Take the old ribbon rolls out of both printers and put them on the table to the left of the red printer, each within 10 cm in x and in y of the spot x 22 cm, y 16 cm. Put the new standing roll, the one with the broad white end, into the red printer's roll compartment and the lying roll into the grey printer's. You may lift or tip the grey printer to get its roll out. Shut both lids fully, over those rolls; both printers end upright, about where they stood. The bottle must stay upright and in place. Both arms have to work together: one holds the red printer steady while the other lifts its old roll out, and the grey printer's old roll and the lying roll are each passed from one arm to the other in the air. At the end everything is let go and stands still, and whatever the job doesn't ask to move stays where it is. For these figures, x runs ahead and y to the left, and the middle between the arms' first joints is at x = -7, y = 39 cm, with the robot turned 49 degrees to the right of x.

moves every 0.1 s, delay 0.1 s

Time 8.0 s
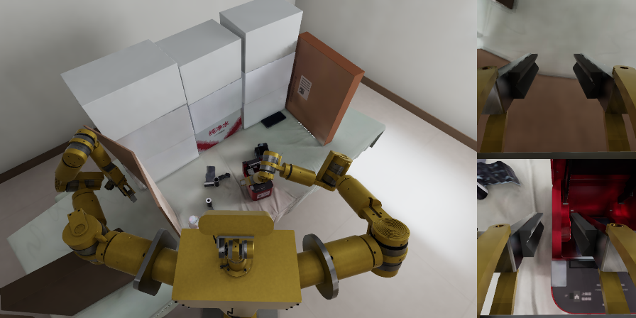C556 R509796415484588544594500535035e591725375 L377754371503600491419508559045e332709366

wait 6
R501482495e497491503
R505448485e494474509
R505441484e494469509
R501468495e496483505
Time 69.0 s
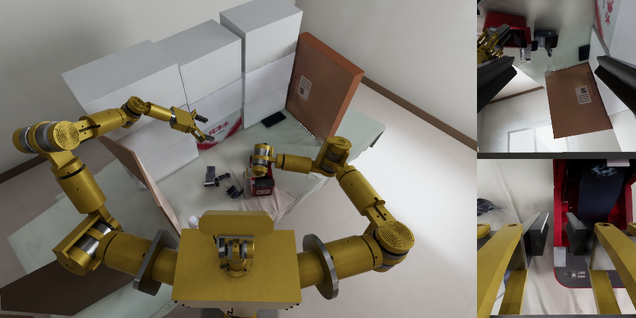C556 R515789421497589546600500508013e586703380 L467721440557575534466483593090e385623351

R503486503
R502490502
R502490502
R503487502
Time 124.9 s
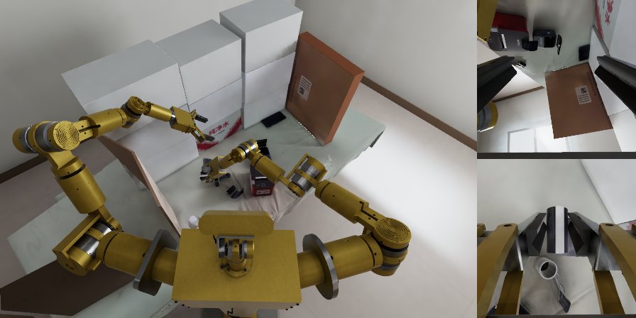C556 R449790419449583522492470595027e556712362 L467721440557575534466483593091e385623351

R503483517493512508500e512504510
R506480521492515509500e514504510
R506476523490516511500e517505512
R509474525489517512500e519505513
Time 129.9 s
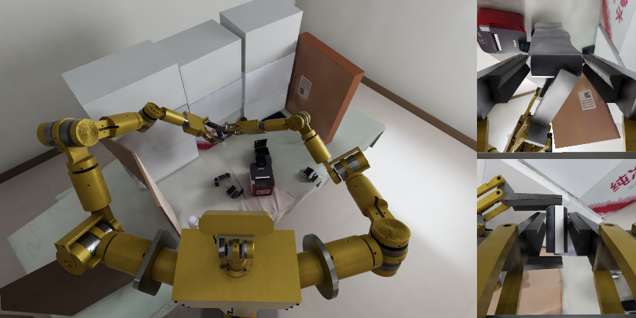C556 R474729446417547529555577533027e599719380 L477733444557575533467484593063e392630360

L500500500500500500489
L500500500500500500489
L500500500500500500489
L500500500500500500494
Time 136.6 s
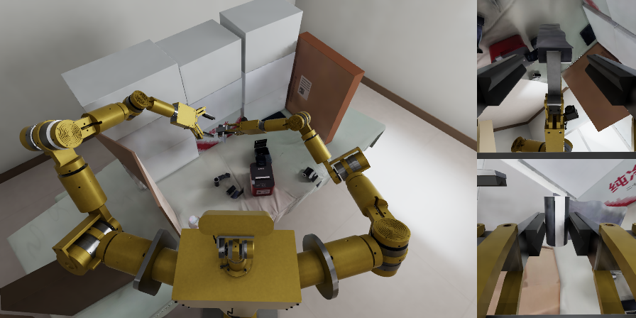C556 R475730446417547530555576534027e599719380 L470719443557575533507456589073e384626355

R506517507509497492500e499500500
R508523509510496490500e497498500
R510526511512494488500e496498500
R514530512514493485500e496497500
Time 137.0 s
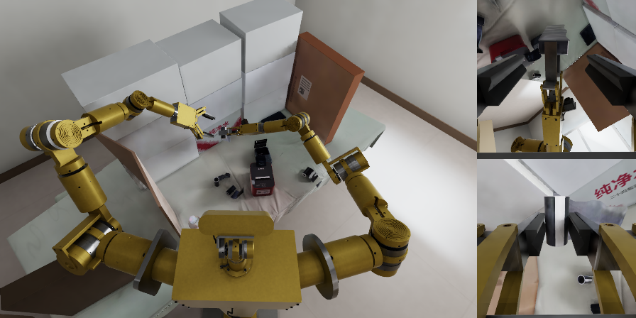C556 R478739450422554532562562548027e598719380 L470719443557575533507456589073e384626355

R516532512515491483500e495497500
R518534513516490482500e495496500
R521535514516489481500e495496500
R525536514515488479500e494496500
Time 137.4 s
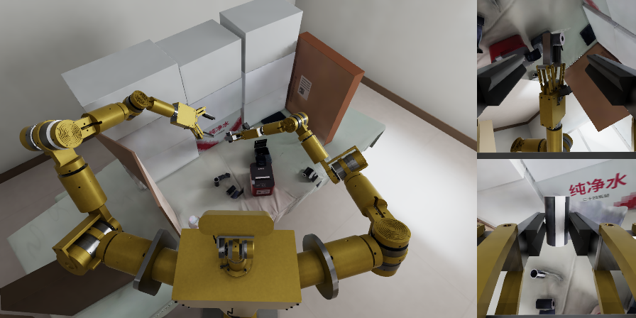C556 R486754455434565536566529569027e596718380 L470719443557575533507456589073e384626355

R527536513514487478500e493495500
R529534512514486477500e494496500
R532532512513485477500e494496500
R533530511512484477500e495497500
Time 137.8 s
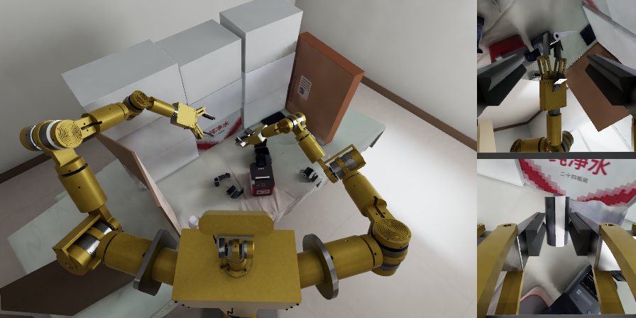C556 R499770461451578540553490584027e594716380 L470719443557575533507456589073e384626355

R533527511511484478500e495497500
R533525509509485478500e495496500
R534522508507486479500e494496500
R532518507506485480500e495496500
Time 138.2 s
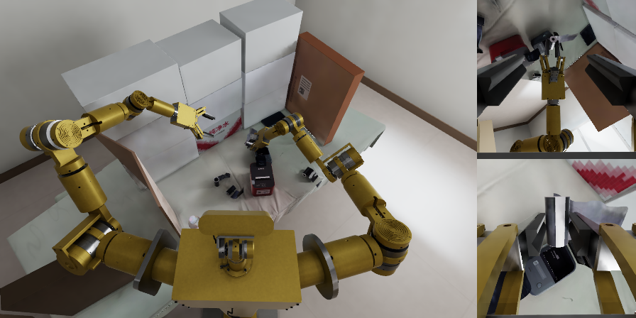C556 R515782465470585542522463590027e592715380 L470719443557575533507456589073e384626355

R530516506505487482500e496497500
R527512505504489484500e496497500
R523509504502490486500e496497500
R518507503501492489500e496498500
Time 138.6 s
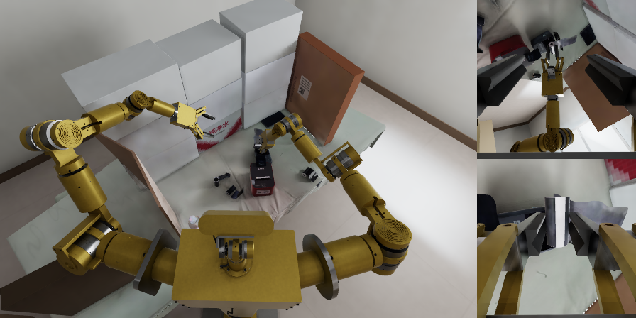C556 R528789468485589544492455589027e590713379 L470719443557575533507456589073e384626355

R512505502501495493500e499500500
R507502501501497496500e501500500
R502500500e501500500
hold
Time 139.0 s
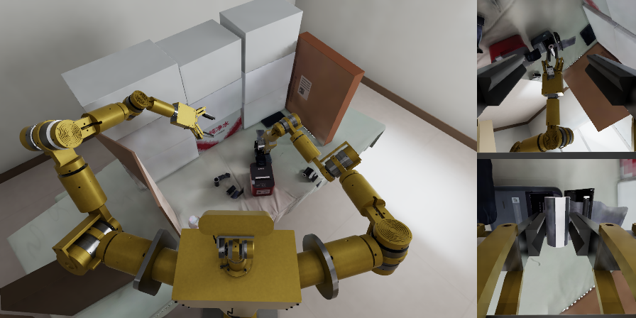C556 R532791468490589544482455587027e589713379 L470719443557575533507456589073e384626355

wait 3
R499513505501500501500e498505498
R497538513503499501500e494514495
R499545511e492516493
R500526501e495509496
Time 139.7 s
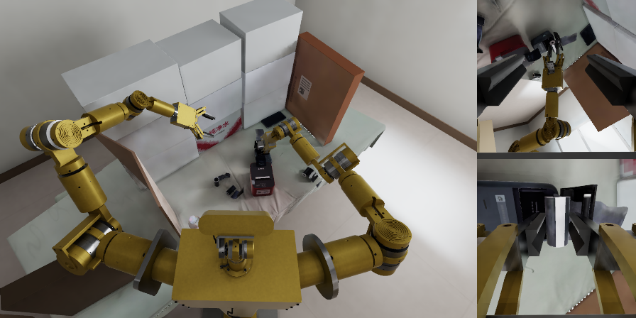C556 R532799473490588547481452586027e588715378 L470719443557575533507456589073e384626355

R498507497
Re504502501
hold
hold
R499500500501499500514e504504500 L500500500500500500473
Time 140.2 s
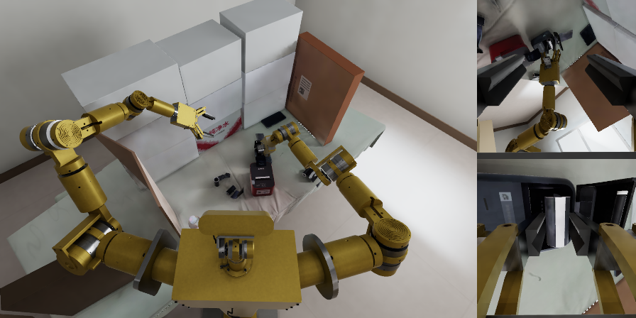C556 R533804472490589545481453586027e586717377 L470719443557575533507456589073e384626355

R500500500501499500509e504504500 L500500500500500500473
R500501499500500500505 L500500500500500500483
hold
hold
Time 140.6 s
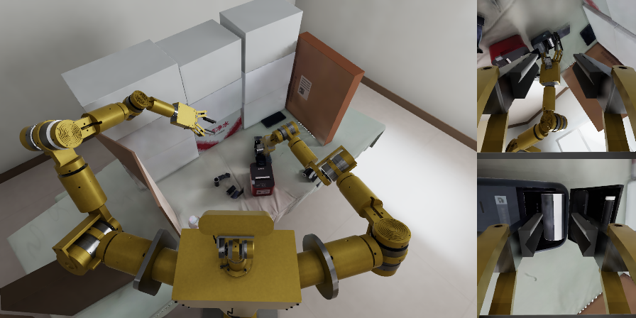C556 R532803473489588547480452585036e587717377 L470719443557575533507456589044e384626355

hold
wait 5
R501494499
R501489497499501500500
R501486497
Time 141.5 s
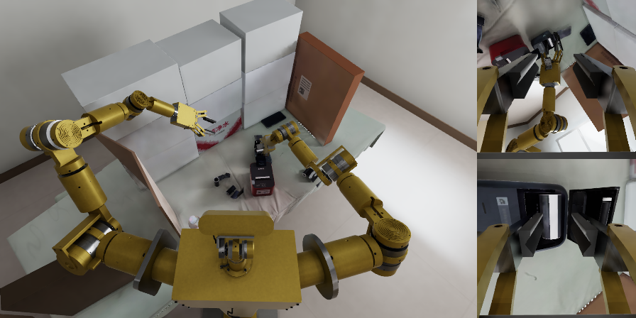C556 R532802472490588547480452586036e587717378 L470719443557575533507456589044e384626355

R500486496
R501488498499500500500
R502489498
R501486497
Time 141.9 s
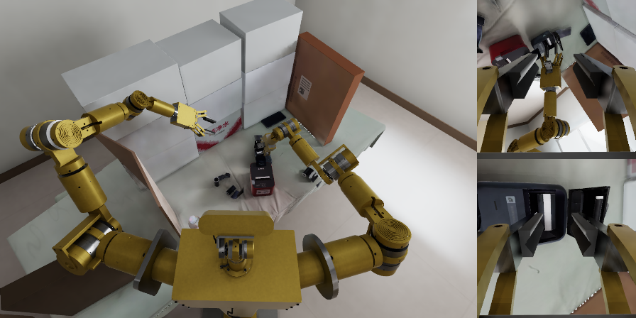C556 R532797470490589545481454587036e588716378 L470719443557575533507456589044e384626355

R501486497500500499500
R501486497
R500487498499500500500
R499488502502500501464
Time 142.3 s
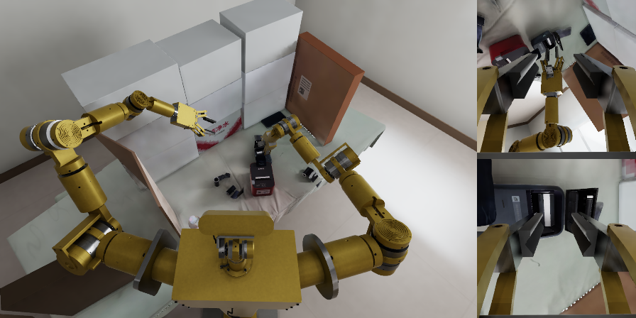C556 R533792468491589544480455587036e590714379 L470719443557575533507456589044e384626355

R498487506505500501464
R500488508505500501478
R499488507505500501500
R500494504503499501500
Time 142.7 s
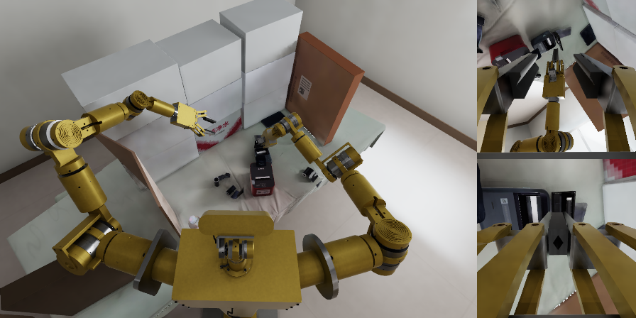C556 R531785471489586550482449584000e592714380 L470719443557575533507456589044e384626355

R499494504503499501500
R500490507505500501500
R499488507506500501500
R499488507505500501500
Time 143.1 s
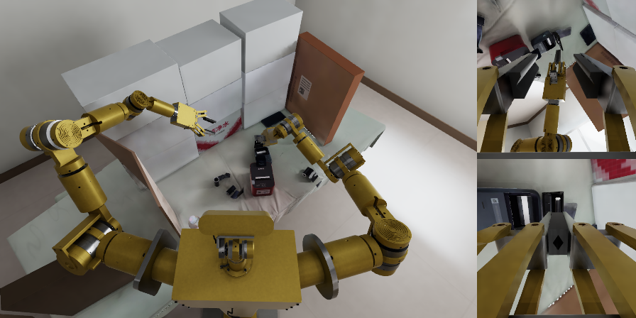C556 R531781473487583555482444581000e595716380 L470719443557575533507456589044e384626355

R499493504
R500493504503500501500
R499489506505500501500
R499489507506499501500
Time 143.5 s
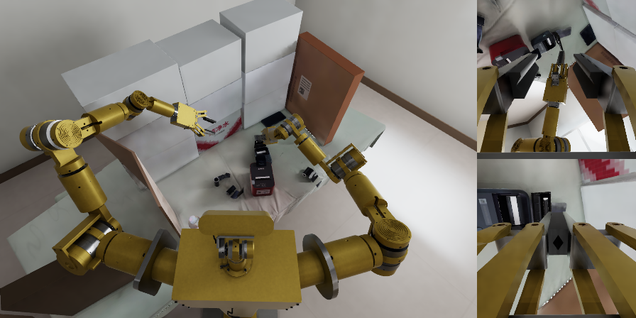C556 R530777475486579560483439577000e597717380 L470719443557575533507456589044e384626355

R498488507506499501500
R501494504
hold
hold
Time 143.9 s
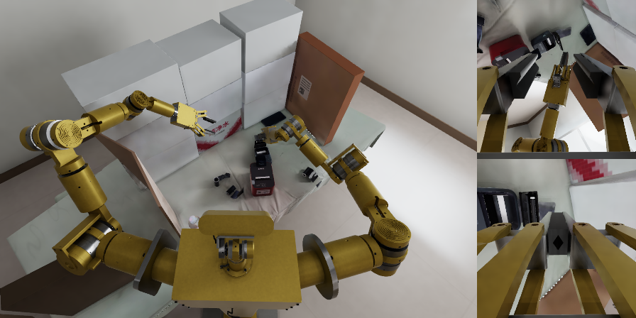C556 R530773477485575564483434573000e599718380 L470719443557575533507456589044e384626355

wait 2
R499503504e498501499
R496512515502501501500e494505497
R493523525505501502500e491510495
R491531526506500502500e489513493
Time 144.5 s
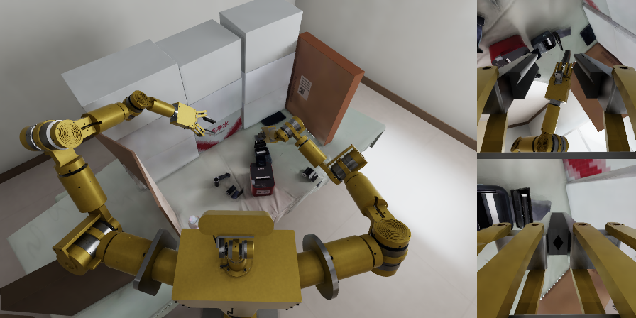C556 R530776483485572567485431571000e597719379 L470719443557575533507456589044e384626355

R494536522505500501500e487514492
R496534515503499500500e488512493
R496523507502499500500e493507495
R498509501e498503498
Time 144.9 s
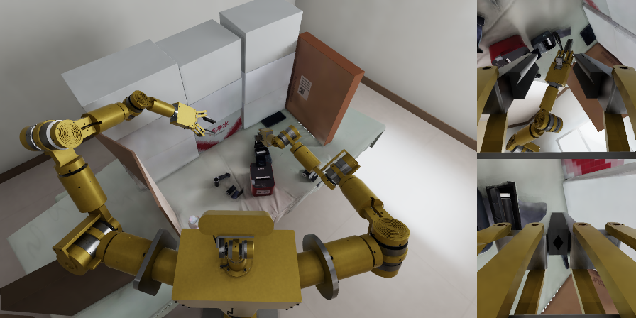C556 R528789492484567572485426565000e593724377 L470719443557575533507456589044e384626355

R499502499
hold
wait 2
R501500494498500500500e503500501
R505499480494500499500e508499502
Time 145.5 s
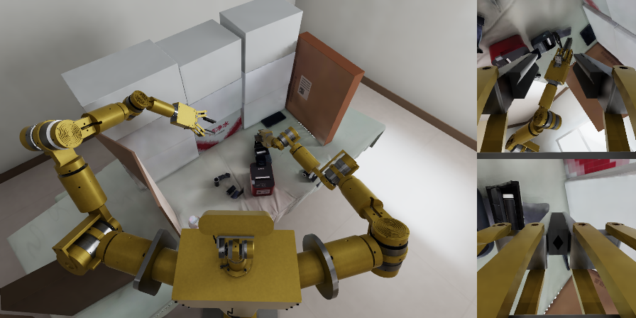C556 R527790492483567572485426565000e593724376 L470719443557575533507456589044e384626355

R507497470491500498500e512498503
R507497476493500498500e510498503
R503496491e505499501
R501498499
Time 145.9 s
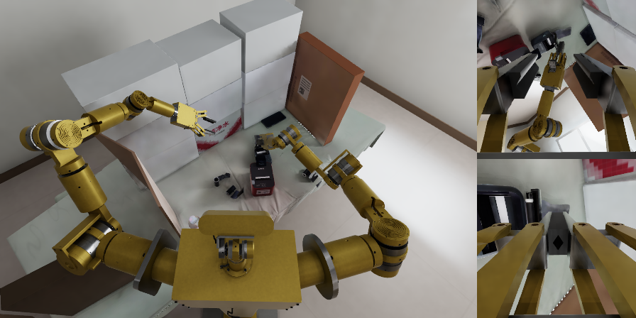C556 R529791481485575565483433573000e596724377 L470719443557575533507456589044e384626355

hold
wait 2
R503503492e506504499
R507508475498500499500e516511498
R508510472497500499500e517511497
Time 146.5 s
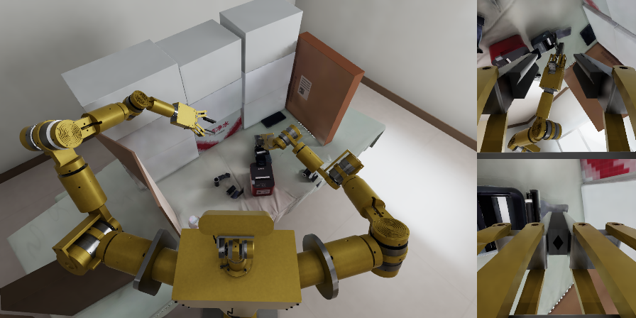C556 R529790479485575565484433573000e598725377 L470719443557575533507456589044e384626355

R505506487e509506499
R502502498
hold
hold
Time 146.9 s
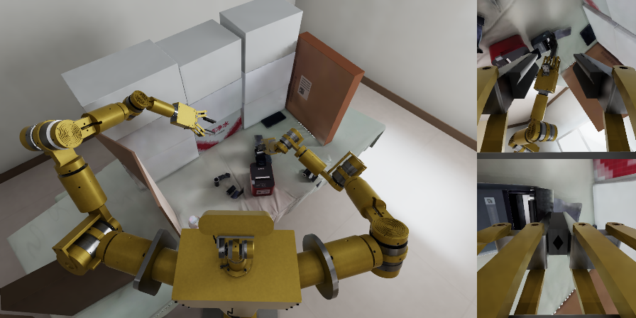C556 R531792473485576563483435574000e601728376 L470719443557575533507456589044e384626355

hold
R502507494e505506498
R504520483e513517493
R505523480501499500500e514519492
R504514488e509510495
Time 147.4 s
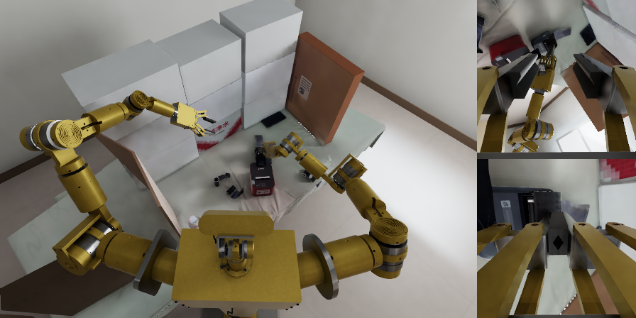C556 R531796469485576563484435574000e603731375 L470719443557575533507456589044e384626355

R503505497
hold
hold
hold
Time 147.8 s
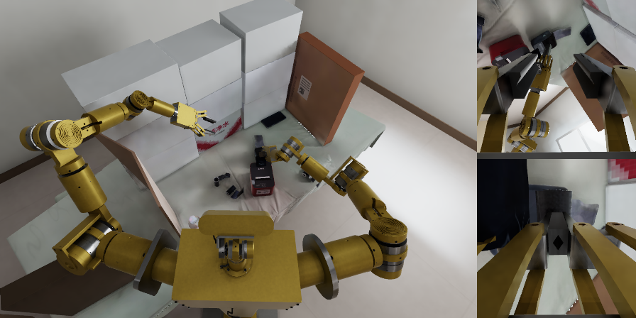C556 R532799467485576563483435574000e606733374 L470719443557575533507456589044e384626355

R501494497500500500540
R502489495500500500540
R501488496500500500540
R501488495500500500529
R501487495500500500515
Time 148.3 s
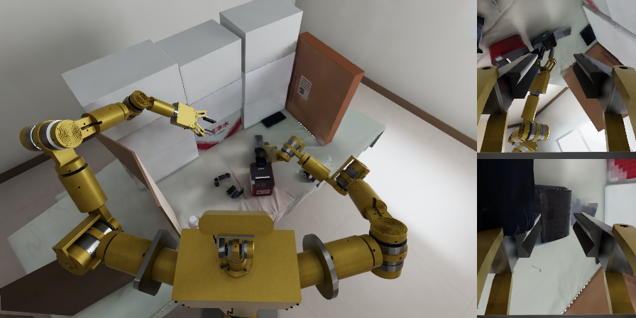C556 R533796465485576563483435574045e607733374 L470719443557575533507456589044e384626355

R502488496500500500507
R502487496
R502487495
R501488496
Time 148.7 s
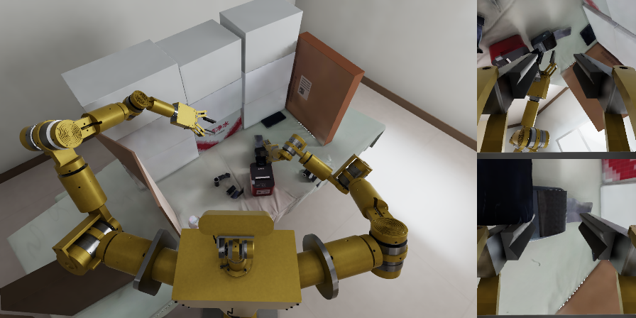C556 R534791462485576563483436574054e609731375 L470719443557575533507456589044e384626355

R501488496
R501487495
R501487495
R501493498
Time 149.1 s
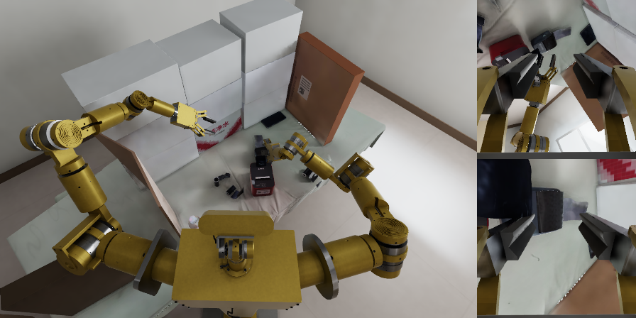C556 R534786460485576563483436574054e610729376 L470719443557575533507456589044e384626355

R500498501
R500500500
hold
R502500501499500499500e499498501
R509502503498499497500e500497502
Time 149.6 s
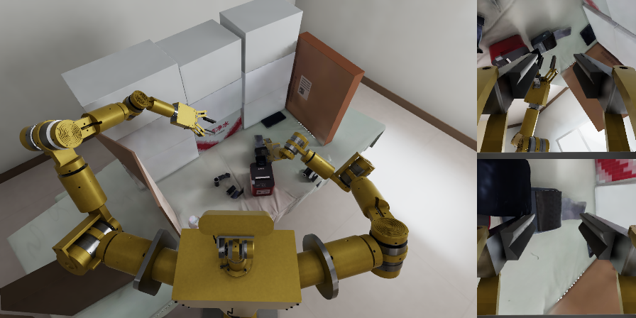C556 R535785459485577563483436575054e610728376 L470719443557575533507456589044e384626355

R518504505498498494500e502496502
R527506507497498492500e503494503
R534507508495498490500e504493503
R541508508494498489500e504491504
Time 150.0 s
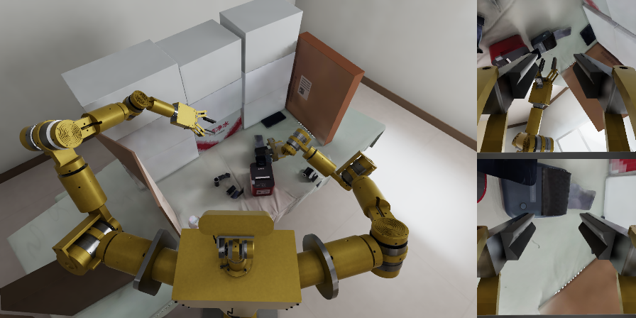C556 R543788461491581559473442577054e611727377 L470719443557575533507456589044e384626355

R544508506493497489500e507490504
R548508504491495488500e508489504
R549507500489494489500e507489504
R548506496488494491500e508488504
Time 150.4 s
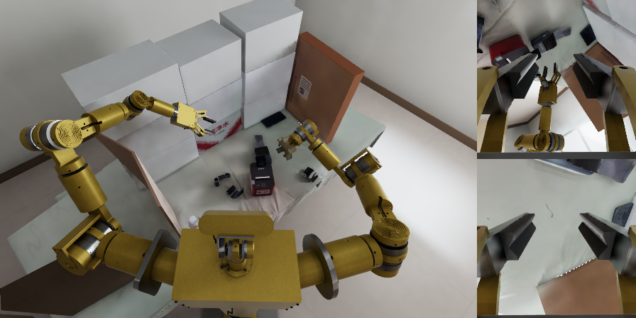C556 R563792462503588547457458580054e614722379 L470719443557575533507456589044e384626355

R547506493487493492500e509487504
R544504490487492493500e508487504
R539502486487492495500e509487503
R535500484487491497500e509487503
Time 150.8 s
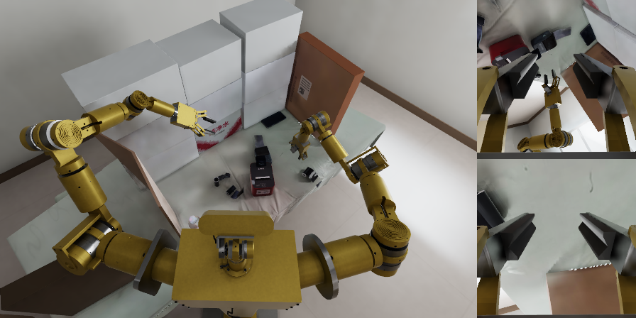C556 R582795458509595529443481580054e617718380 L470719443557575533507456589044e384626355

R531499483487491500500e508488503
R525498483488492501500e508489502
R520497483489492502500e507489502
R515496484491492503500e507490501
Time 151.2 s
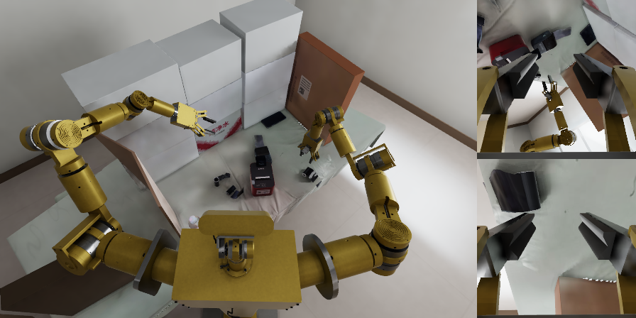C556 R594795449506599511431496572054e621713381 L470719443557575533507456589044e384626355

R512496486492493504500e507492501
R509496489494494503500e504494501
R505496492496497502500e504496500
R503498495498498502500e503497500
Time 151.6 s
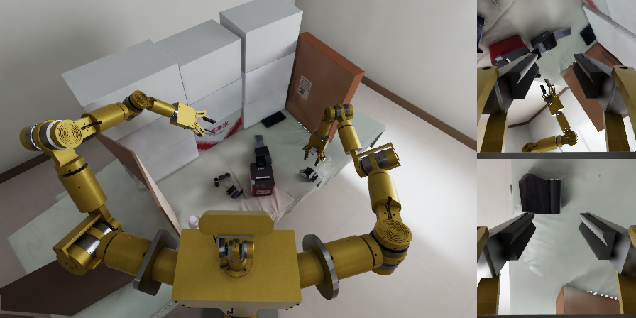C556 R599793444501600501424500564054e623710382 L470719443557575533507456589044e384626355

Re502499500
R502500500
hold
hold
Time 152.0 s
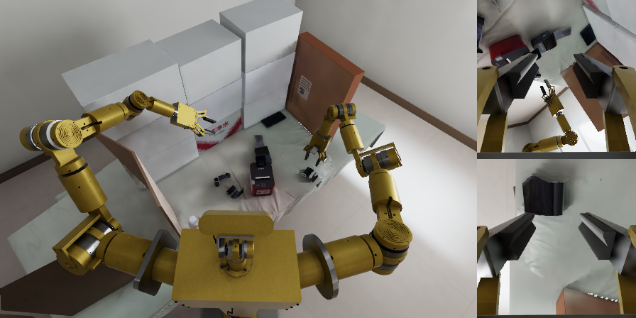C556 R599793443499600500423500564054e624710381 L470719443557575533507456589044e384626355

hold
R499521499e499511498
R497561495500502499500e500533492
R498570489499503499500e501538490
R500538490e502521493
R501510495
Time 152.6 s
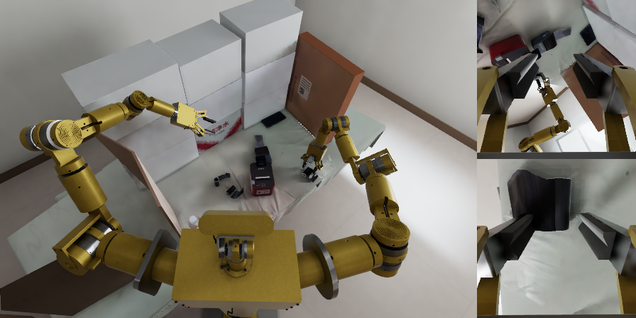C556 R599812441500600499425501566054e624719379 L470719443557575533507456589044e384626355

hold
hold
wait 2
R500499500500500500494
R500499500500500500494
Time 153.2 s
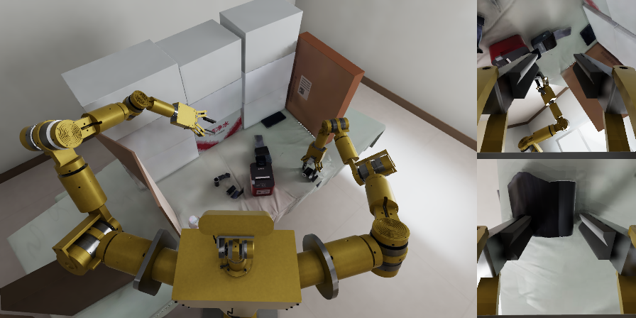C556 R599813440500600499425501566054e624720379 L470719443557575533507456589044e384626355

R500500500500500500489
R500500500500500500489
R500500500500500500489
R500500500500500500489
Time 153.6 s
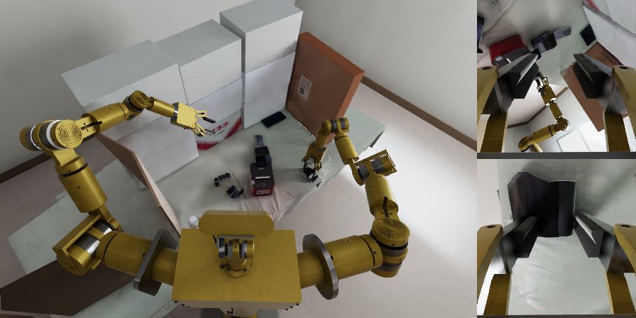C556 R599813440500600499425501566040e624720379 L470719443557575533507456589044e384626355

R500500500500500500489
R500500500500500500489
R500500500500500500489
R500500500500500500489
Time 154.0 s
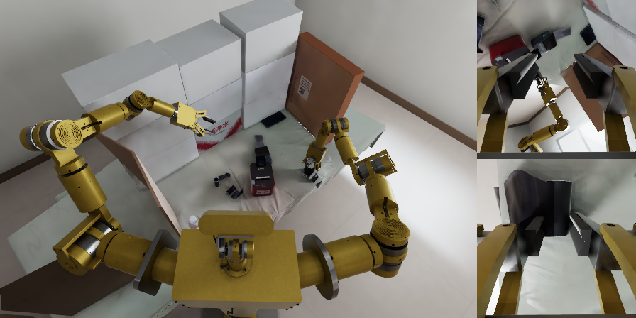C556 R599813440500600499425501566028e624720379 L470719443557575533507456589044e384626355

R500500500500500500489
R500500500500500500494
R500500500500500500494
R500500500500500500494
